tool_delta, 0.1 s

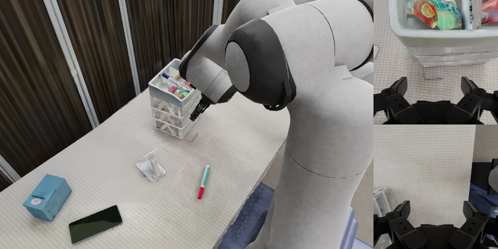R 279 513 821, 2 100 -3, 79 -3 -61, 85. L 46 664 735, -36 91 22, 53 0 85, 85. Camera 817, 0 71 71, 100 0 0

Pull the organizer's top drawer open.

L505499504500500500500
